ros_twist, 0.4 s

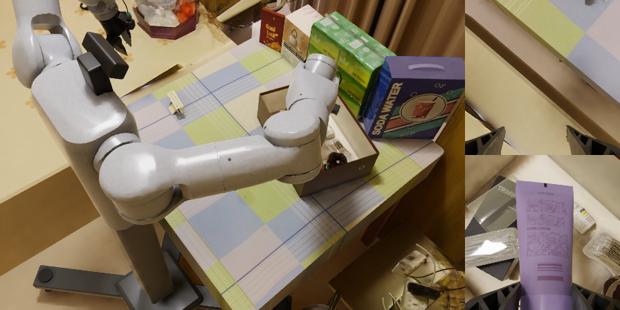R 585 -92 177, 34 17 -93, 46 -89 1, 27. L 283 485 172, 21 -7 -98, -76 -65 -12, 39. Camera -116 -616 1174, 35 45 -82, 80 -60 0

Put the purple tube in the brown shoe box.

right_twist: {linear: {x: 0.009, y: -0.011, z: -0.238}, angular: {x: 0.03, y: -0.02, z: -0.19}}
right_gripper: {position: 0.000}
left_twist: {linear: {x: 0.000, y: 0.000, z: 0.000}, angular: {x: 0.00, y: 0.00, z: 0.00}}
left_gripper: {position: 0.040}
